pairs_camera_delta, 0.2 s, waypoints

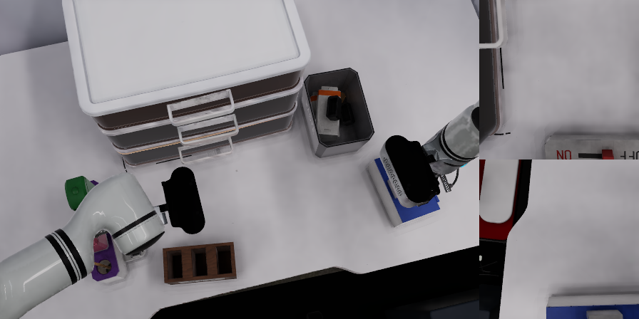R 289 35 886, -4 29 96, -34 -91 26, 58. L -194 119 902, -22 15 96, 27 96 -9, 45. Camera 978, 0 -28 -96

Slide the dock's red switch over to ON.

R: rotation rx=+0.0 ry=-0.1 rz=+0.0 grip=+1 | L: position x=-4 y=+2 z=+12 grip=+1
